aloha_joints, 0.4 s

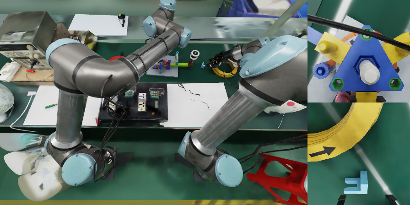R joints 56 -58 96 -124 -52 -97, 680 -410 68, 30 54 -79, -88 48 0, 50. L joints 53 -45 56 -101 -90 30, 704 -57 123, 0 1 -100, 92 39 0, 26. Camera 76 1 753, 38 0 -93, 1 -100 0
[0.924, -0.784, 0.982, -1.756, -1.567, 0.524, 0.29, 0.977, -1.012, 1.668, -2.156, -0.913, -1.695, 0.57]

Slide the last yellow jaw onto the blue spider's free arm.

[0.925, -0.789, 0.991, -1.760, -1.567, 0.525, 0.00, 0.977, -1.012, 1.668, -2.156, -0.913, -1.695, 0.57]
